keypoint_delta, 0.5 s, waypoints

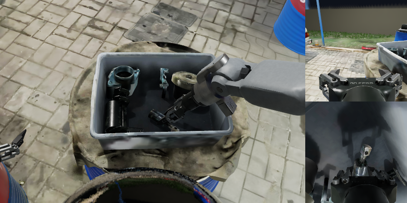R 72 824 522, -54 84 6, -46 -24 -85, 39. L -348 700 413, 24 28 93, 97 -1 -24, 102. Camera 848, 4 81 58, 100 -5 0

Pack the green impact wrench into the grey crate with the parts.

R499481502480490467516508533
